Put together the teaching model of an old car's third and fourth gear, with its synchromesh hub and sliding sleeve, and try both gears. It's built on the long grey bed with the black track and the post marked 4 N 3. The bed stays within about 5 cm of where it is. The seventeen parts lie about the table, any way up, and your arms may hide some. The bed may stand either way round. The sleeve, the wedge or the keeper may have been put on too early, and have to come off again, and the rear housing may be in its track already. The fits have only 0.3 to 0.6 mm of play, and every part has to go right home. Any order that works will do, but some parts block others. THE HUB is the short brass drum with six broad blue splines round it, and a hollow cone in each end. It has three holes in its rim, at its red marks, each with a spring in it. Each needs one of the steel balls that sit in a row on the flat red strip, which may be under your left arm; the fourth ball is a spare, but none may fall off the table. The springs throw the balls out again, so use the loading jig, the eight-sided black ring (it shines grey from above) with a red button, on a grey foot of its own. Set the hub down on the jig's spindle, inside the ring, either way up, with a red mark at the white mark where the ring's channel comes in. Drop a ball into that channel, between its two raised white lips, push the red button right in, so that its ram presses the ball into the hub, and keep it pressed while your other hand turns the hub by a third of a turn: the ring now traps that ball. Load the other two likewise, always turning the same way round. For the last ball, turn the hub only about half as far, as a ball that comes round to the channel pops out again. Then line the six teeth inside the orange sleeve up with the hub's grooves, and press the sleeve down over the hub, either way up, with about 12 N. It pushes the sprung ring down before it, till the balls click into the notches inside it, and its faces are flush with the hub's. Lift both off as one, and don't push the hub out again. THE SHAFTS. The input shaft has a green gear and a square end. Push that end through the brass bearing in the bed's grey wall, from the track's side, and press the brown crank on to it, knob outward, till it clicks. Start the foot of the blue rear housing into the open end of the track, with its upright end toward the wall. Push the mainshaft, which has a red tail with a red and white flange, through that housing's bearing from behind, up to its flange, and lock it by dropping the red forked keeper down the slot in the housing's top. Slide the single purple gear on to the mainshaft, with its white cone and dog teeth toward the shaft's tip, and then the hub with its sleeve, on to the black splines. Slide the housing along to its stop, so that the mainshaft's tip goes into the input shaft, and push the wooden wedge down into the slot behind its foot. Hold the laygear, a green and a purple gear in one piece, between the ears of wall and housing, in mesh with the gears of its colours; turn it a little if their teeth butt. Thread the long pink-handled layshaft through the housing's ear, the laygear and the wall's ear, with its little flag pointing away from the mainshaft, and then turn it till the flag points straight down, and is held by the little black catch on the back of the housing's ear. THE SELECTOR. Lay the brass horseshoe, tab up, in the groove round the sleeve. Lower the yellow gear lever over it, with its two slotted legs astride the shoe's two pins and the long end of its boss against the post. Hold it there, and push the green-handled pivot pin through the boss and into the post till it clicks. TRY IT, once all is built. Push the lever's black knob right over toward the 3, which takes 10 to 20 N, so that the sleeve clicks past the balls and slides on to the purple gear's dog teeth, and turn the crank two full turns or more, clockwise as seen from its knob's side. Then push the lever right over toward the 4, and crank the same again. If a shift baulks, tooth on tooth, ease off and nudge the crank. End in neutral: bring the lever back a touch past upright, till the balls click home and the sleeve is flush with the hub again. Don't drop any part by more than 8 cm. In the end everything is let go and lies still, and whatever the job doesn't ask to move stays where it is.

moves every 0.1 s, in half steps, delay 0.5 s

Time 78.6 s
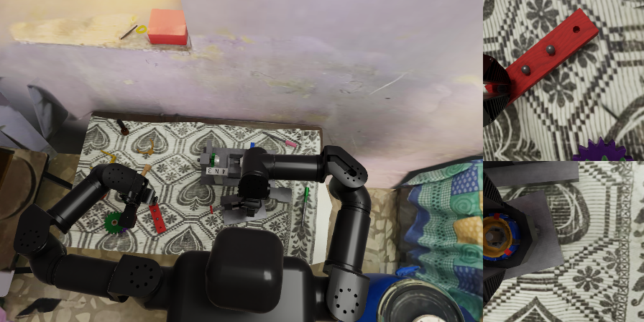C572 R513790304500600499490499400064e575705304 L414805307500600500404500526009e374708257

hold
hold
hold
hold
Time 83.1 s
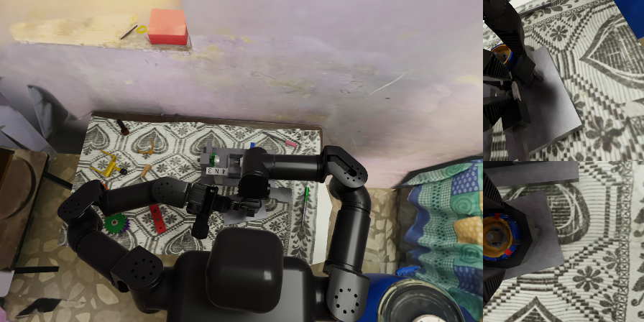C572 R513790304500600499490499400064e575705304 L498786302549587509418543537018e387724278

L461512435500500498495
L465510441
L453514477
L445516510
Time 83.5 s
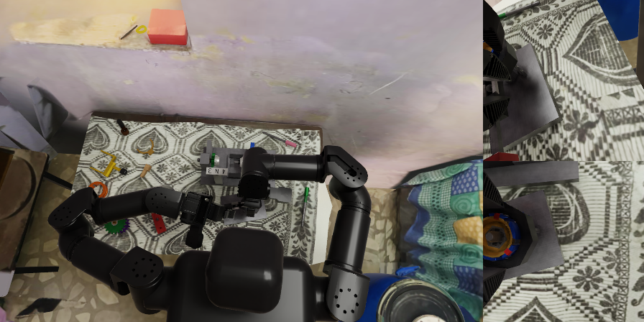C572 R513790304500600499490499400064e575705304 L492788292549587509417543537014e382722270

L443518537501500504492
L455512544501500504492
L467506543
L477504532
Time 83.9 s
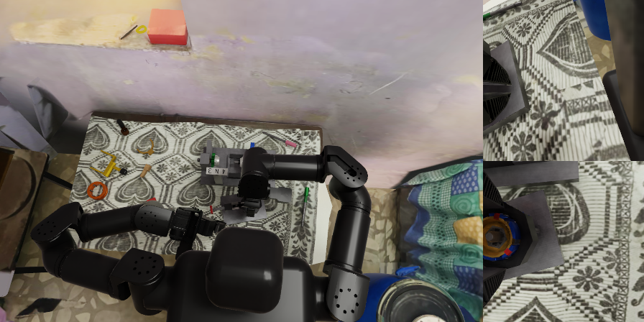C572 R513790304500600499490499400064e575705304 L485790282551586508418545537008e376716260

L482504525
L485502522
L485502522
L488502519
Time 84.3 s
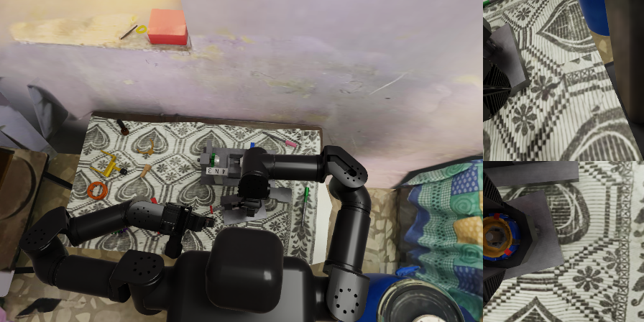C572 R513790304500600499490499400064e575705304 L476793288549587507418543537000e374712256

L488502519
L488500519
L490500517
L489502515
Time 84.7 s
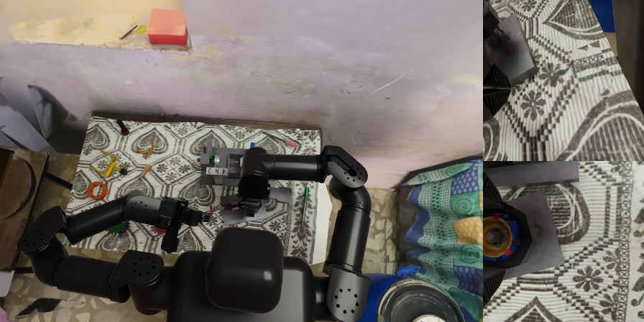C572 R513790304500600499490499400064e575705304 L473793292549587507418544537000e374712256

L492500510
L497500505
L499498504
L499498504
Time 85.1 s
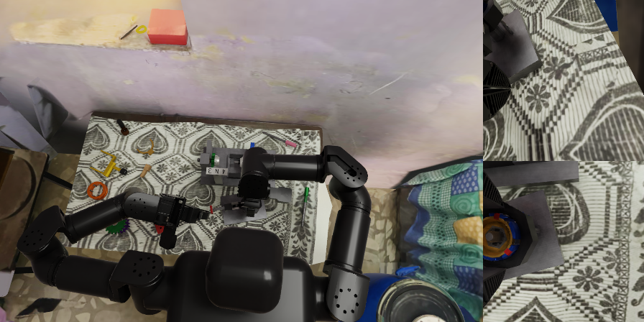C572 R513790304500600499490499400064e575705304 L471794294549587507418543537000e374711256

L499498504
L499500504
hold
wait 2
L519500503
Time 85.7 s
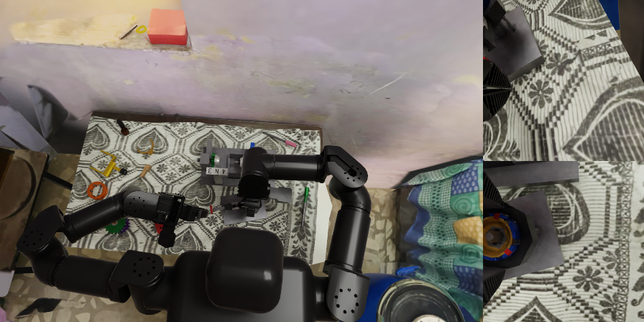C572 R513790304500600499490499400064e575705304 L470794295549587508418543537000e374712256

L541500508
Re499470502 L554498509
Re499460502 L554498509
R505498503504498499476 L543500506
R500502498500500500476 L532500504
R499502496498500500481e496472501 L515500502
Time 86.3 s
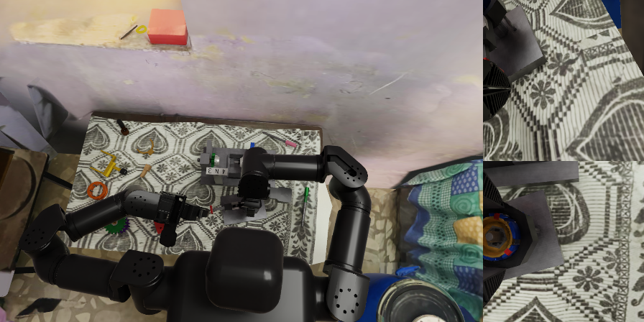C572 R513790304500600499490499400064e575704304 L474794296548587508417542537000e375714259

R500502498498500500489e496470501 L506500500
R500502498500522500489
R498500499500546500489
R500502500498564500490
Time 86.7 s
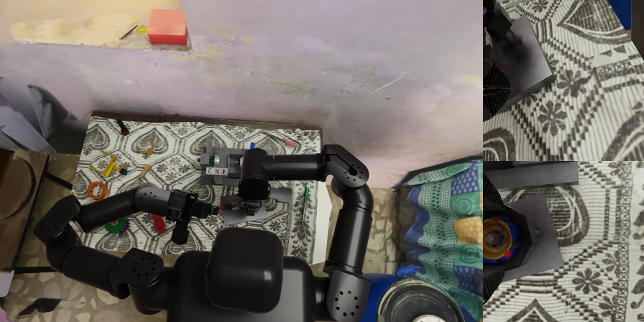C572 R513790305500600500491500400052e575700304 L482794298548587508417542537000e378718265

R500502500498572500490
R500502500499578502490
R500502500500580502490
R500502498500576502490
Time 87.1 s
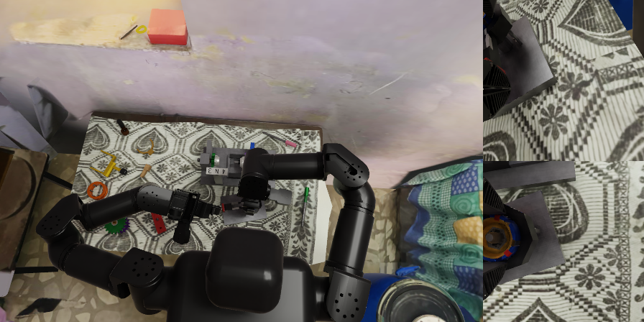C572 R513790305500600500475501403052e576697303 L482794298548587508417542537000e379719266

R500502498500572502490e550522484
R500502498500570502490e547530482
R498502499500566502490
R498502499500564502490
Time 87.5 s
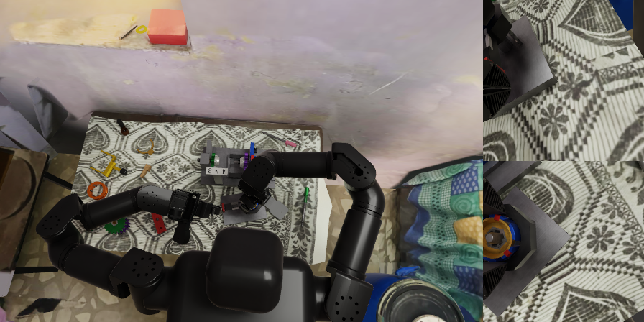C572 R513790305500600500428500430052e582695302 L482794298548587508417542537000e379719266

R498502499501562504490
R498502499501560504490
R498502499502558501490
R498502499502556501490e509532494
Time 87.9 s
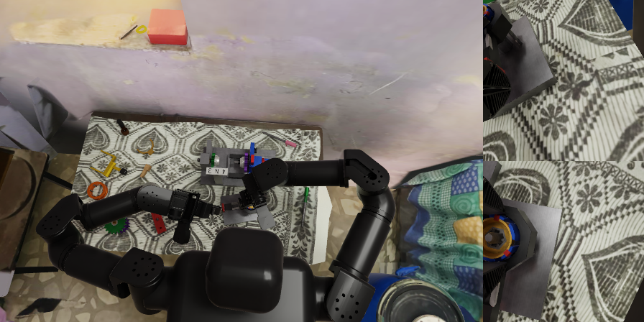C572 R513790305501600500404501474052e591699299 L482794298548587508417542537000e379719266

R498502499502554501490e505536495
R498502499501554504490
R498502499502554501490
R498502499502532501514 L476498494
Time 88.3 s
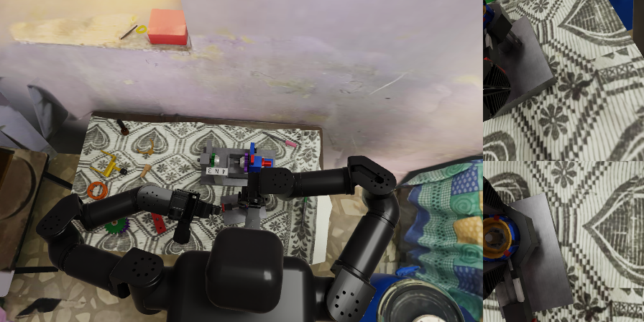C572 R513790305500600500402500518052e595704296 L482794298548587508417542537000e379719266

R498502499502508501513 L450498490
R499500502504476501511 L431502488
R501498512506456500500 L429502489
R505498521506450500500 L422502493498498509514
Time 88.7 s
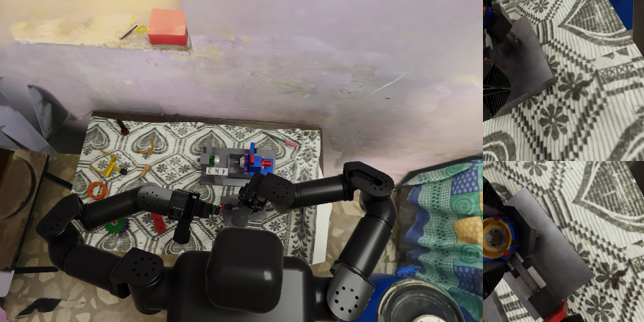C572 R513790305500600500417500555052e595710296 L482794298548587508417542537000e378718265

R505498521506448500500 L415502498496496516508
R505500519506448500500 L399498507494496526512
R505500519506446500500 L384498512494494534506
R502500518504444501500e489486507 L382496515495494536512
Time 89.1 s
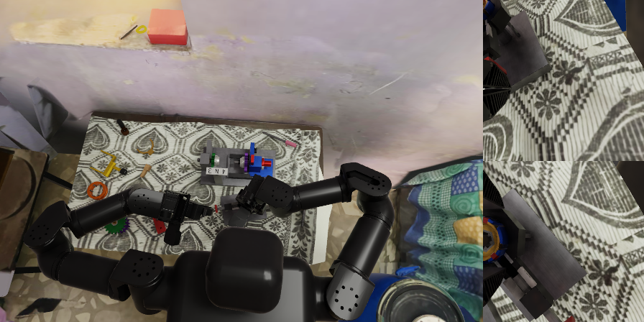C572 R512790302499600498409500542064e595710296 L472794296550586508418544537000e375713258

R500498518504444501500e483490508 L381496511495494536510
R498500515504442501500 L381496511495494536512
R497500513504440501500 L381496511494494534508
R499498515504436501500 L395496509495494528505
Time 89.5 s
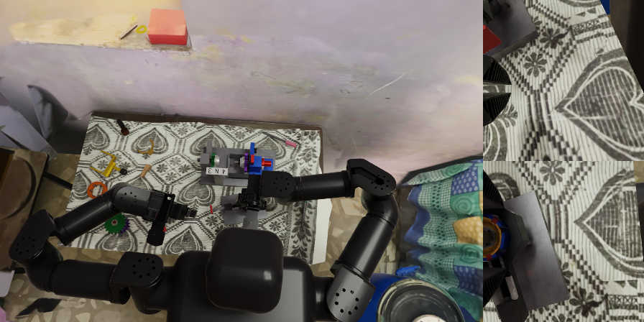C572 R512790302500600498400500502064e595706296 L452794296535594505411531533011e372707252

R501498514502434501500 L407496509497494521500
R501498514502430500500 L445498503499498511500
R499498515502426501500e452502516 L478500501
R497496511502426501500e458514513 L496500499
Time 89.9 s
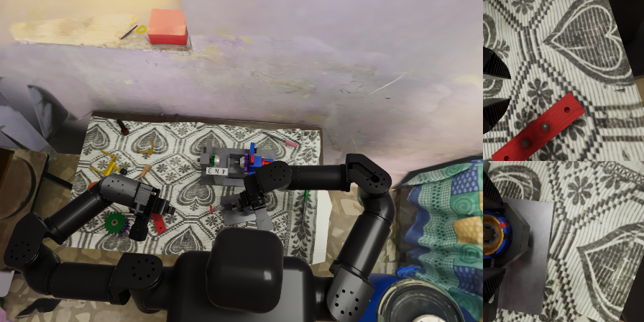C572 R512790302500600499409499458064e590704299 L429793298510600501405509529024e372705251

R495498505500430502500 L496500499
R493498504500438502500 L496500499
R492498502500446500500 L496498499
R491496498498472500500e486506501
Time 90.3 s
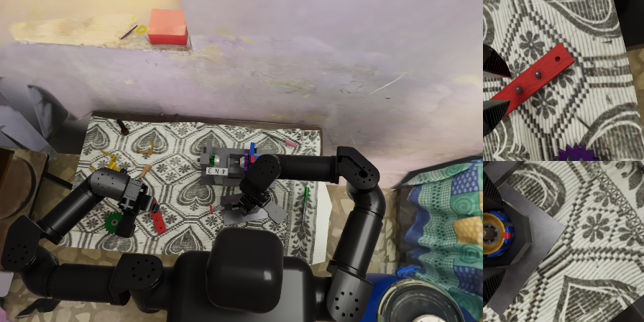C572 R513790304500600499444500417064e582703302 L418793299501600500404501526025e372704250

R490496494499494502500e497486503
R499498504
hold
hold
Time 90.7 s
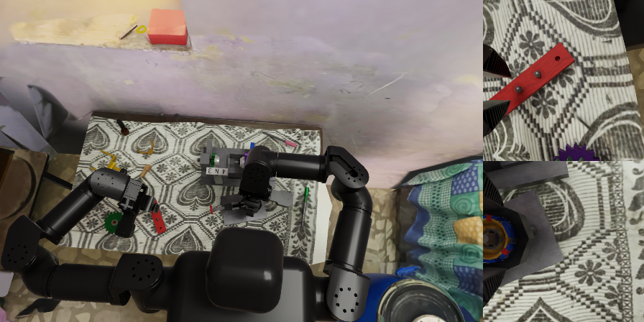C572 R514791305501600500487500401064e576708303 L417793299501600500404501527025e372704250

hold
hold
hold
hold
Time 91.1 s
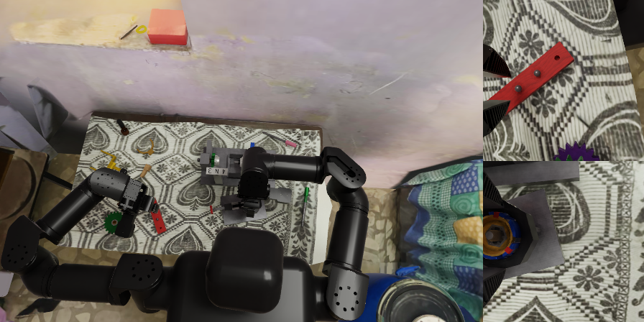C572 R513790304500600499491499400064e575709303 L417793299501600500404501527025e372704250

hold
hold
L500528500
L500550500
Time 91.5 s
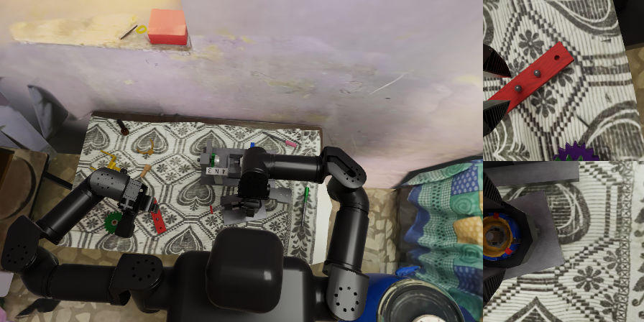C572 R513790304500600499490499400064e575708303 L417793299501600500404501527025e372704250

L500546494
L500538494
L501536496
L502526493
L501518496
L501518498
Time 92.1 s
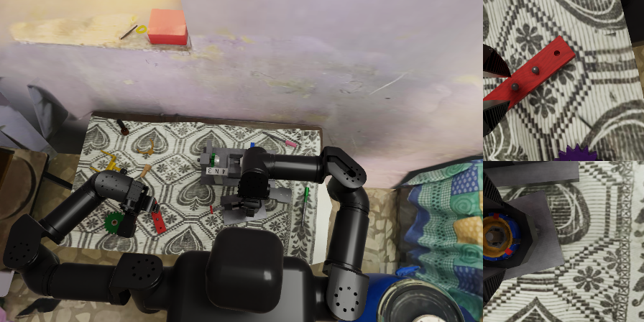C572 R513790304500600499490499400064e575708303 L417799299500600500404500527025e372706251

L501514498499500502481
L501506498498500500481
L503504497500498500486
L501502498
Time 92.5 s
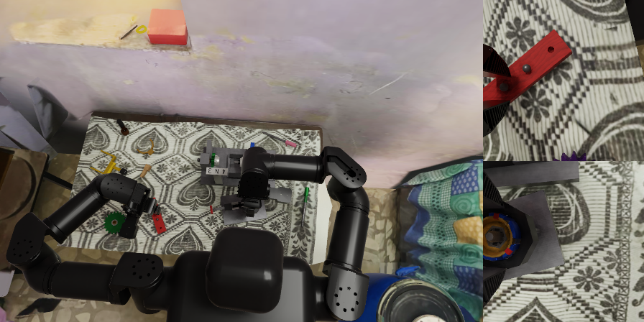C572 R513790304500600499490499400064e575708303 L417804299500600500404500527025e372707252

L501502496
L501504496
L501504498
L501484498
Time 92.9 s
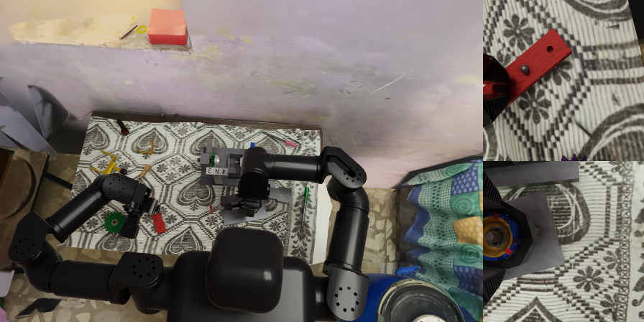C572 R513790304500600499490499400064e575708303 L417805299500600500404500526009e372707252

L500466498
L499472502
L500488506
hold
hold
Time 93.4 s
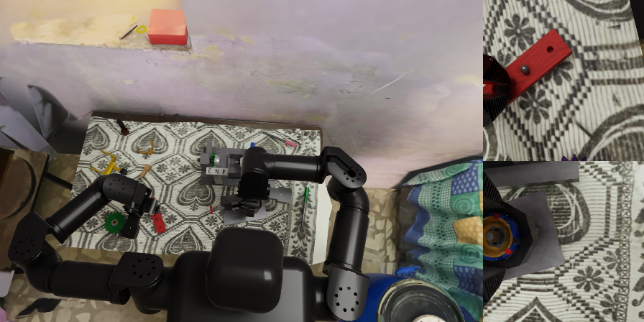C572 R513790304500600499490499400064e575708303 L417804298500600499403500526009e372707252

hold
hold
L530492511503500495500
L558488519508502492500
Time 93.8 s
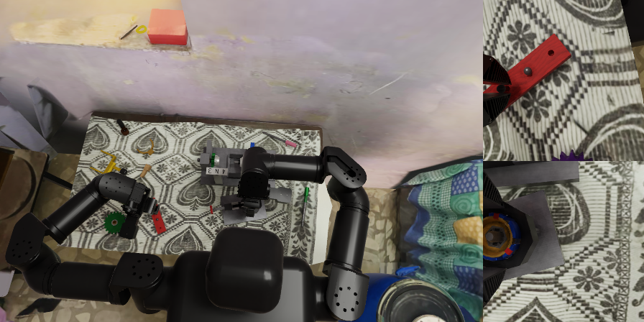C572 R513790304500600499490499400064e575708303 L417801298500600500403500526009e372706251

L551490516509502494500
L547490521511502493500
L554488534514502490500
L566486541518504489500
L544490526511502493500
L544490526510504491500
L552488536516504490500
